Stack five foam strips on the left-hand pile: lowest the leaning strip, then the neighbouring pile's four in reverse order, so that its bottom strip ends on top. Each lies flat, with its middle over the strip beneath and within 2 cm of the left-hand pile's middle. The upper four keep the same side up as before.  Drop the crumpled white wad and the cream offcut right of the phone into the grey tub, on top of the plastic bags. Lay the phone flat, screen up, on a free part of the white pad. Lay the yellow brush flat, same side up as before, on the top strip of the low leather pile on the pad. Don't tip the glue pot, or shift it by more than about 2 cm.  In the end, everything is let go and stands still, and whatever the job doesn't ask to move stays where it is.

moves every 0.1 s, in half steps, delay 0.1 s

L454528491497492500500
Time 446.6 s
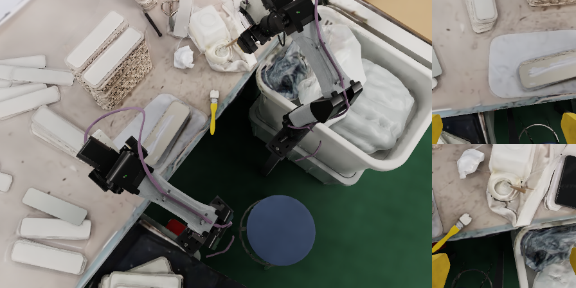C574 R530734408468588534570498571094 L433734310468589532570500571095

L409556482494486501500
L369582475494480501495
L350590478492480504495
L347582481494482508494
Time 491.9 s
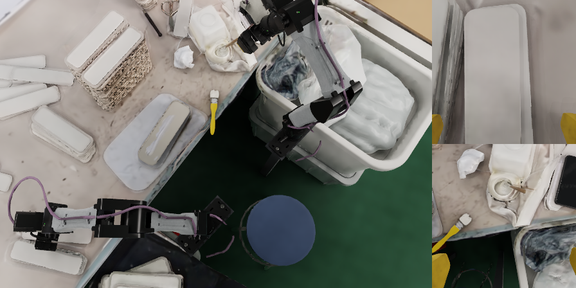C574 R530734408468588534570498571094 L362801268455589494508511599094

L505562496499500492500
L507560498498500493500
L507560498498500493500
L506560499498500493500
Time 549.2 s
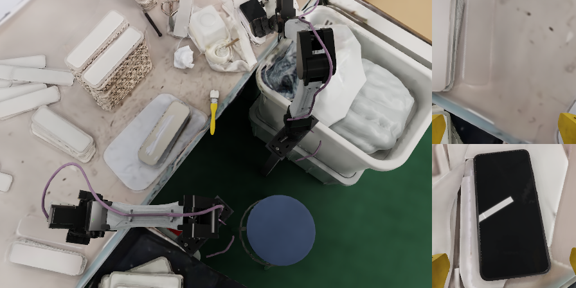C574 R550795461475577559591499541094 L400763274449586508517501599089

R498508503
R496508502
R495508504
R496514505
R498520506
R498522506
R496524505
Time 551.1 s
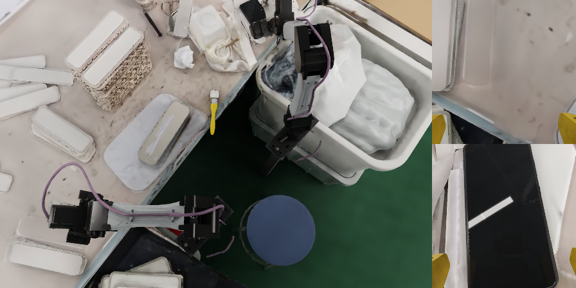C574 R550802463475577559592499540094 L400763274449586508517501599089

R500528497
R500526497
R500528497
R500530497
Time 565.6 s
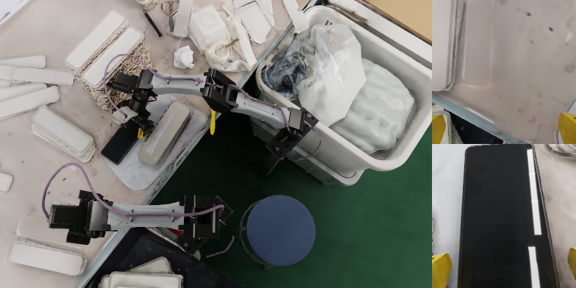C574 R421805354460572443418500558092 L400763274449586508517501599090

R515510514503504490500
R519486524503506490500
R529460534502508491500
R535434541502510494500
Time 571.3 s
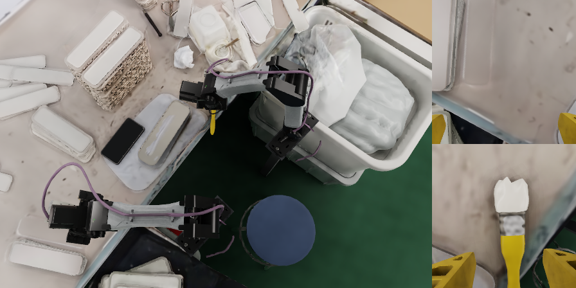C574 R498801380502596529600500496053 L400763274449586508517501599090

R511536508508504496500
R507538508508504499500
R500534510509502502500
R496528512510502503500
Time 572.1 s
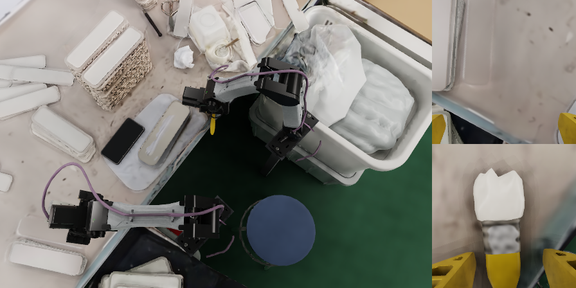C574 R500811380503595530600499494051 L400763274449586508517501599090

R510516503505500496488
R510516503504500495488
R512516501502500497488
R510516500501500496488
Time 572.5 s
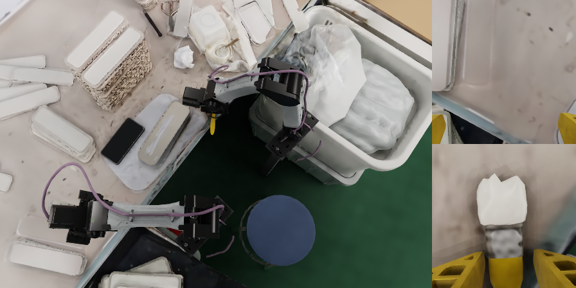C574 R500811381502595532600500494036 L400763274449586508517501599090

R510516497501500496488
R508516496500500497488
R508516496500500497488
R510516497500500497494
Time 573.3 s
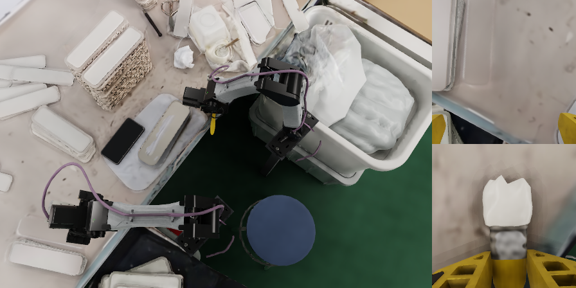C574 R501810381504595532600498494026 L400763274449586508517501599090

R484356498502488501500
R474374491503466502500
R477406478502448497500
R472446464503424492500
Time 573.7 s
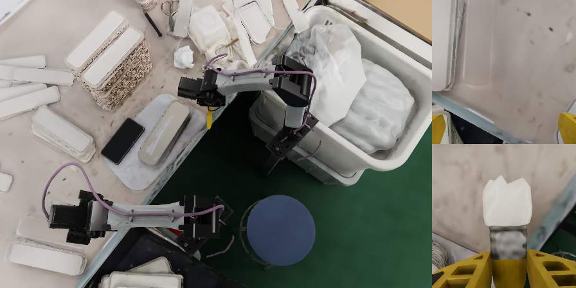C574 R496794381499595532600502497026 L400763274449586508517501599090

R455464457502406494500
R438468456502396501500
R423468455502390507500
R416466455502386511500
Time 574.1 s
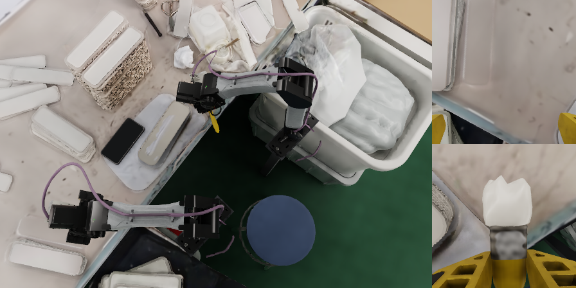C574 R492792374493596527591495541026 L400763274449586508517501599090

R413464453502384514500
R409464452502382514500
R405464450501382516500
R402468447502382514500
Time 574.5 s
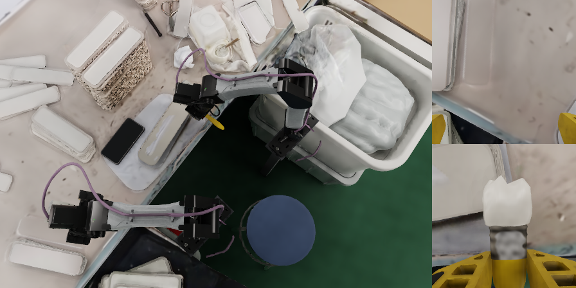C574 R484790368480597517558498582026 L400763274449586508517501599090

R407478444502382511500
R413482443500380510500
R417480441500380510500
R420478440499380512500
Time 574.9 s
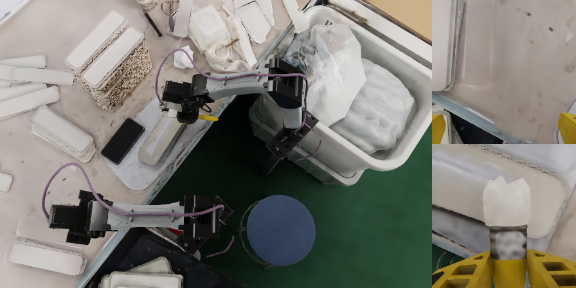C574 R473790363474596504514500599026 L400763274449586508517501599090

R427480438498380509500
R433482435497380508500
R439486435498382506500
R452496437496394505500
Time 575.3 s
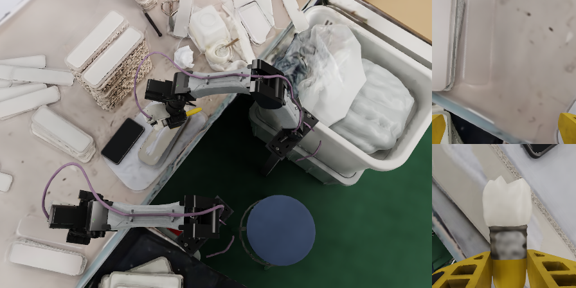C574 R459789356474596486454501589026 L400763274449586508517501599090

R463506440496406502500
R478526446497432500500
R486540452496454499500
R493546460496472499500
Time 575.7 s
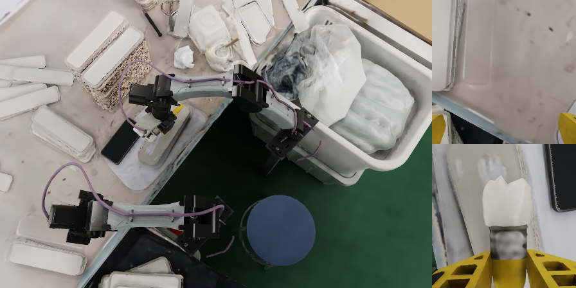C574 R452792350481595477423501564026 L400763274449586508517501599090

R489544467495484504500
R488538476496490505500
R488536479495492506500
R487524480495492506500
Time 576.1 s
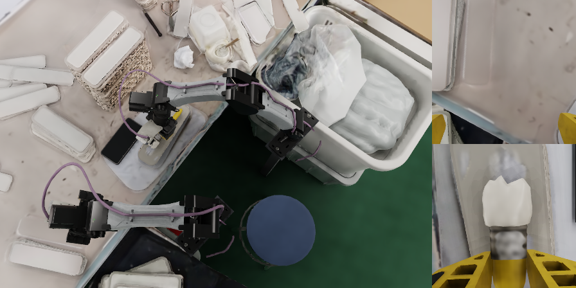C574 R452799347485596475419503559026 L400763274449586508517501599090

R489514482496494505500
R490506483496494505500
R493502482495494504500
R494502481496494502500
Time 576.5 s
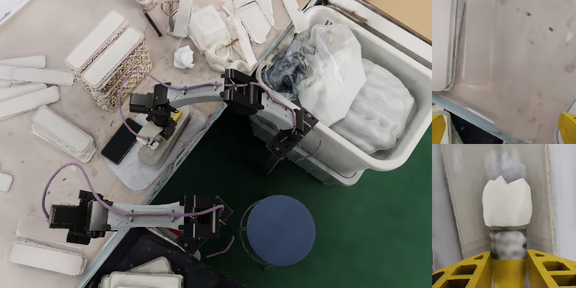C574 R451801347484595475419502559026 L400763274449586508517501599090

R496502482496494502500
R496502482496494502500
R496502482496494502500
R496502482496494502500
R496502482496494502500
R498502483496494502500
R498502489
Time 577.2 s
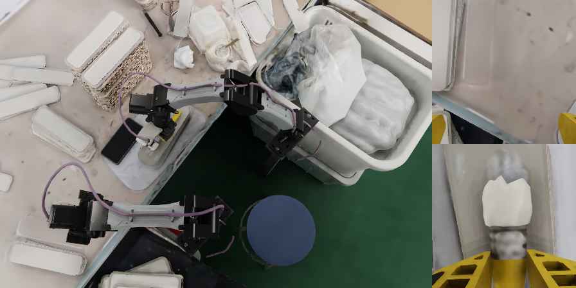C574 R451801346484595474418501558026 L400763274449586508517501599090

R499502494
hold
hold
hold
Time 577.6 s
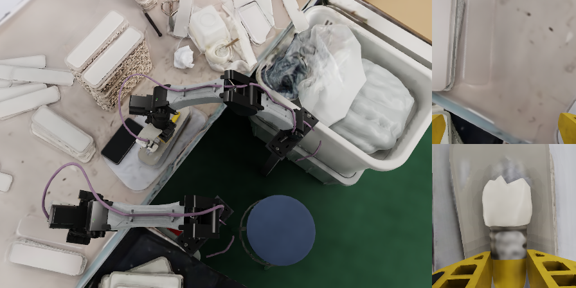C574 R451801345483595473417501556026 L400763274449586508517501599090

hold
R502502501498500499517
R502500501498500499517
R502500501501500498511
hold
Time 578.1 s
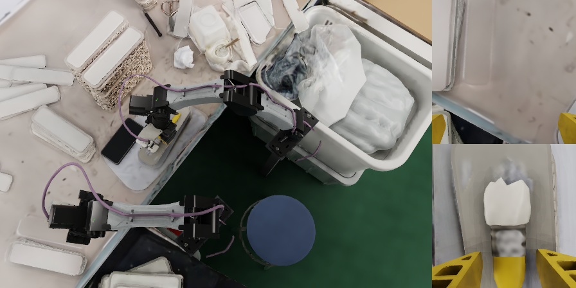C574 R451802345483595472417502556042 L400763274449586508517501599090

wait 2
R498462503
R498426503
R504402518500512503500
R515398534500522503500
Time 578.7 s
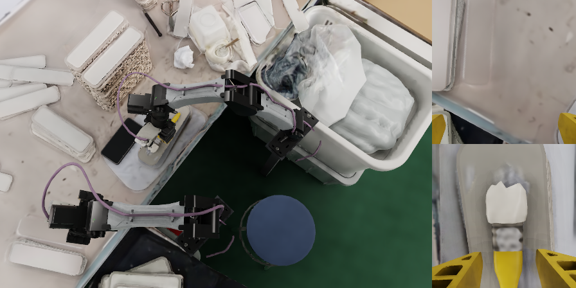C574 R450799345484595472417502556042 L400763274449586508517501599090

R543420569500548503500
R552422601502570511500
R557430635505590516500
R543434647508598523500
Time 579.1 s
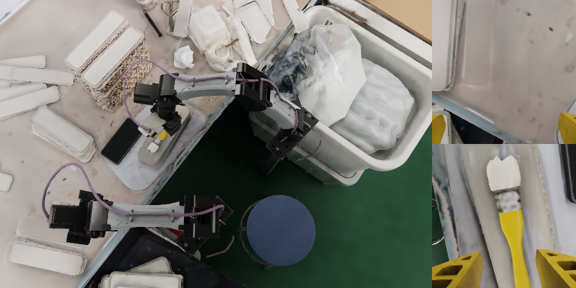C574 R458791353481595475430505571042 L400763274449586508517501599090

R533442649512602527500
R535450648514604525500
R536452649516606525500
R538448653519606524500
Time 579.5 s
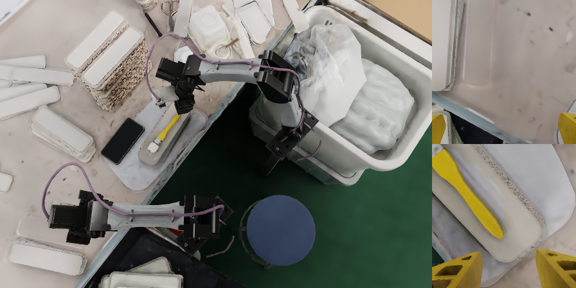C574 R468787373469595492471499596042 L400763274449586508517501599090

R541448655520606523500
R546448656523606520500
R536464649521588518500
R528480643519570514500
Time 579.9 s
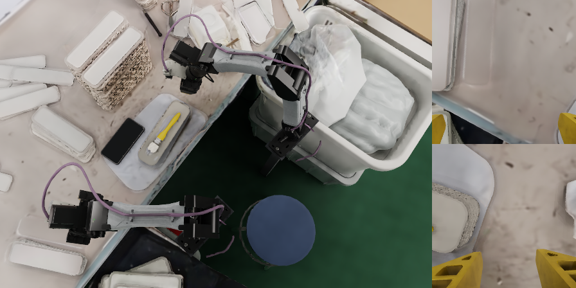C574 R475785394466593515520492598042 L400763274449586508517501599090

R513502620515544514500
R501522603513526510500
R491540573511514508500
R488542553510508507500
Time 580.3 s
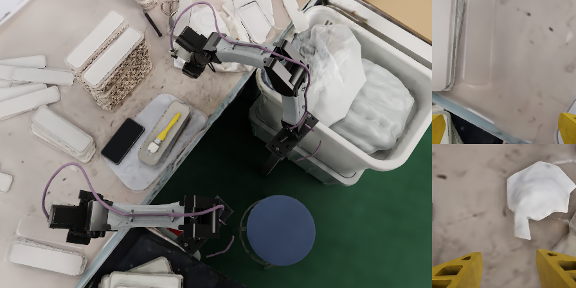C574 R479789410468591525541489591042 L400763274449586508517501599090

R489520534511506508500
R491500528511504508500
R492486524511504508500
R493482522510504507500
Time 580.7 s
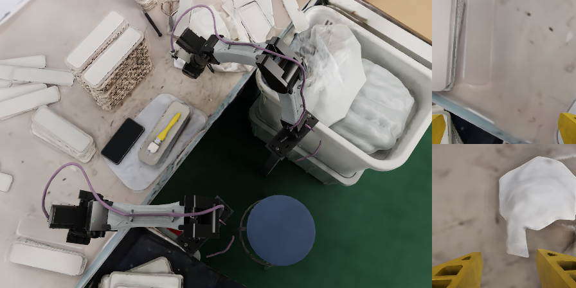C574 R478795413469591526542489590042 L400763274449586508517501599090

R496484519508504506500
R498484519508504506500
R498486519508504503500
R498486519508504503500
R498486519508504503500
R498486519508504503500
R498486519508504503500
R498486519506504505500
R498486519506504505500
R498486519508504503500
R498486519508504503500
R498486519508504503500
R498486519508504503500
R498486519508504503500
R498486519508506503500
R498486519508506503500
R500486520506506505500
R500486520506506505500
R500486520506506505500
R498486519508504503500
R498486519508504503500
R500500520506504505500
R500516523506504505500
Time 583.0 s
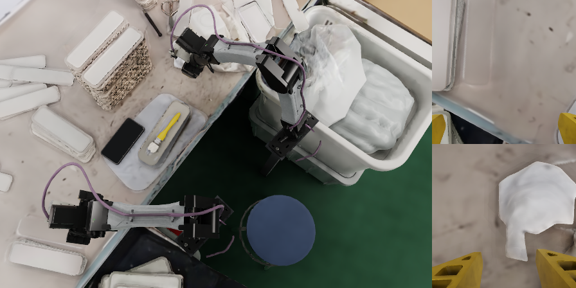C574 R477794413467591527542488590042 L400763274449586508517501599090

R503528522508504503500
R504536521506504502500
R501534518506504502500
R500526520506504505500
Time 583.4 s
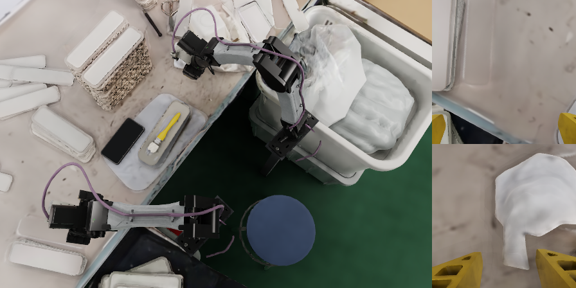C574 R478799414467591527542488590042 L400763274449586508517501599090

R497514520506502505500
R498504519506502505500
R497496518506502505495
R498494516508502503495
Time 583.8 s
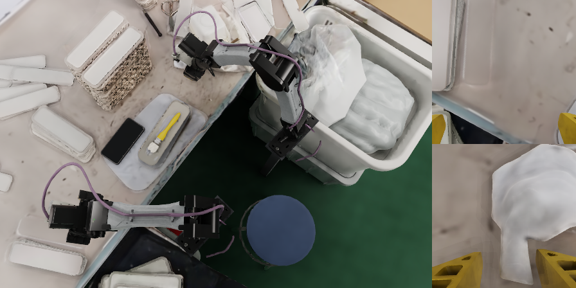C574 R478803415467590527543488590042 L400763274449586508517501599090

R500494513506502502490
R502496511504504501490
R502496511504504501490
R502496511504504501490
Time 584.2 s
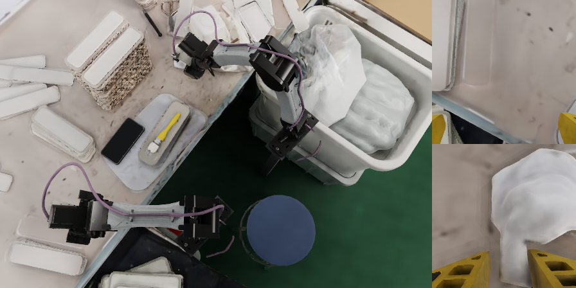C574 R478803415467590528543488590028 L400763274449586508517501599090

R502496511504502501490
R502496511504502501490
R502496511504504501491
R502496511504504501493
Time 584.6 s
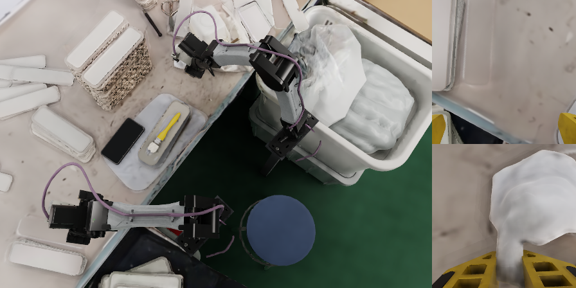C574 R478803415467590528543488590015 L400763274449586508517501599090

R502496511504504501494
R503496510503502502495
R503496510503502502495
R507442500502502501505
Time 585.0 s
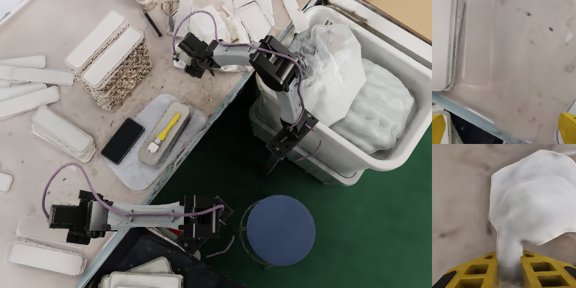C574 R478803416466590529543487589013 L400763274449586508517501599090

R513386492
R534340478503508500500
R547302470506512505500
R596306452508524506500
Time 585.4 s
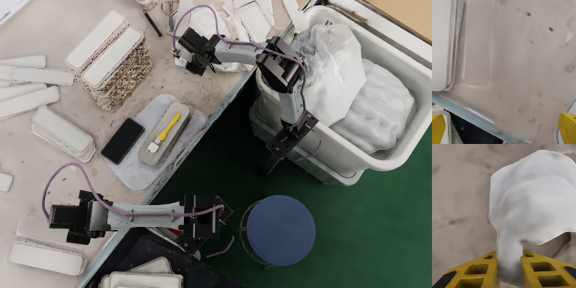C574 R480792414468591528543488589013 L400763274449586508517501599090

R637334433503534502500
R683380442500546497500
R711418460498552493500
R729458504497556490500
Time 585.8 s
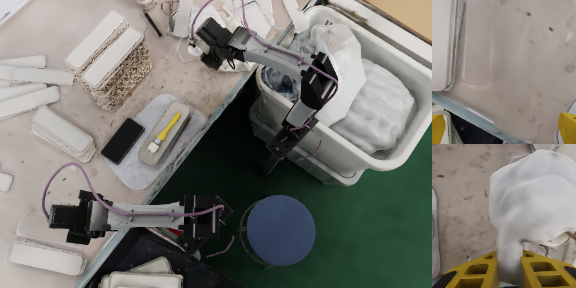C574 R498765406467588535556488582013 L400763274449586508517501599090

R740478539497558490500
R738490555499554492500
R726492551499546494500
R714492537501538498500
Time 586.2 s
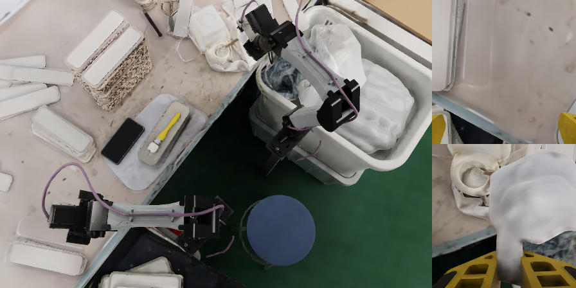C574 R538761414485589543582486556013 L400763274449586508517501599090

R705490530503532500500
R702494516503528500500
R697496510504526501500
R697500500504526501500
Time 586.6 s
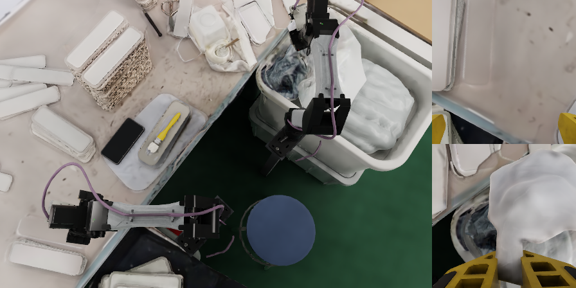C574 R577761420500590544595487528013 L400763274449586508517501599090

R697500500506526499500
R698498493511528496500
R697498490515530494500
R685520466514532491500
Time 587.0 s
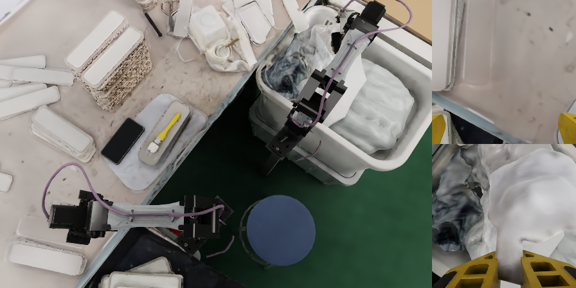C574 R612767416508592539600490503013 L400763274449586508517501599090

R675538449513534490500
R656564424513534490500
R644590408510534490500
R610616420509526492500
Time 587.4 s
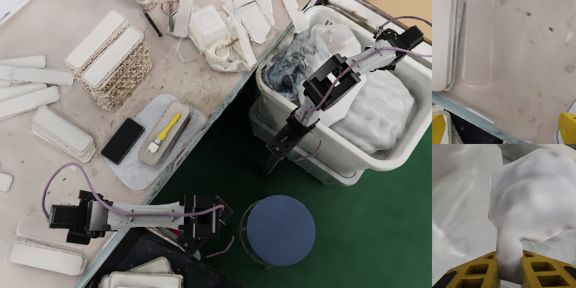C574 R640777403518591537597490478013 L400763274449586508517501599090

R590624442508518489500
R561622478510506487500
R547618500509498484500
R536596512510496483500
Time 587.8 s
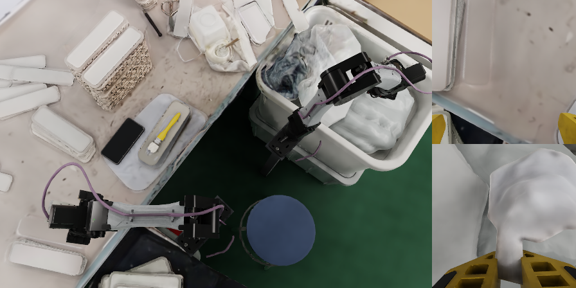C574 R650802391520592533593493465013 L400763274449586508517501599090

R534578515510496483500
R531534515510496483500
R531504515510498483500
R522488511508498486500
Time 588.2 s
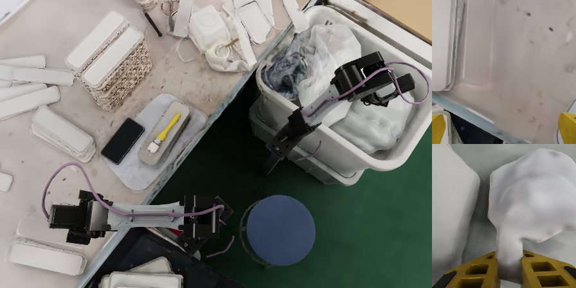C574 R652816392522591535594490467013 L400763274449586508517501599090

R510492507506498492500
R504494505
R502494504
R500494503
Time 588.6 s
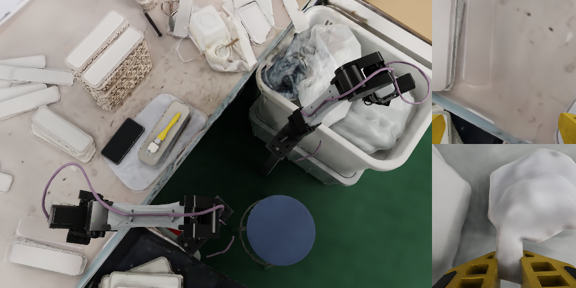C574 R654815392526590536593487466013 L400763274449586508517501599090

R500494503
R500494503
R500494503
R500494503
R500494503
R500494503
R500496503
R502496501
